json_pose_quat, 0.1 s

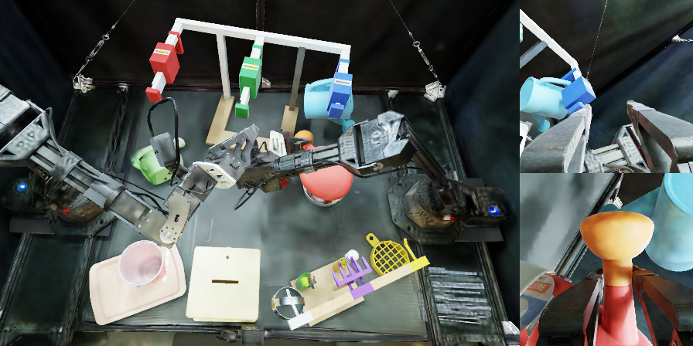R 136 -138 111, 59 -76 -27, 51 10 85, 22. L 3 18 367, 85 -52 12, -37 -43 82, 31. Camera -317 -1 840, 45 -1 -89, 2 -100 2
{"right": {"position": [0.136, -0.138, 0.111], "rotation": [0.603, 0.670, 0.430, 0.052], "gripper": 0.022}, "left": {"position": [0.003, 0.018, 0.367], "rotation": [0.516, 0.650, 0.140, 0.540], "gripper": 0.031}}

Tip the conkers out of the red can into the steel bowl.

{"right": {"position": [0.135, -0.139, 0.125], "rotation": [0.568, 0.704, 0.420, 0.078], "gripper": 0.000}, "left": {"rotation": [0.515, 0.650, 0.140, 0.541], "gripper": 0.032}}
